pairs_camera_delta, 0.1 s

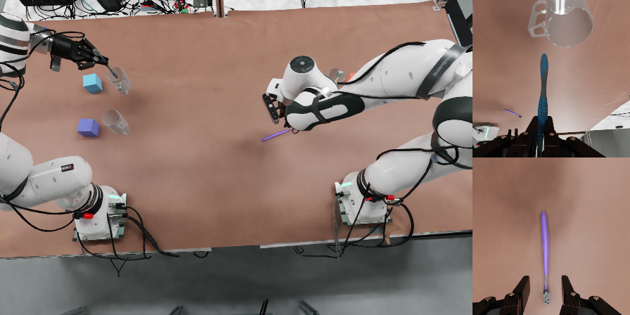R 199 -152 1094, 1 32 95, -37 -88 31, 42. L -517 -378 1040, 77 12 62, -5 -97 25, 10. Camera 1103, 0 -32 -95

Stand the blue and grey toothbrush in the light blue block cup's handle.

R: position x=+1 y=+4 z=+6 rotation rx=+0.1 ry=-0.4 rz=-1.2 grip=+1 | L: position x=-9 y=+8 z=+10 rotation rx=-0.1 ry=-1.0 rz=+1.3 grip=-10
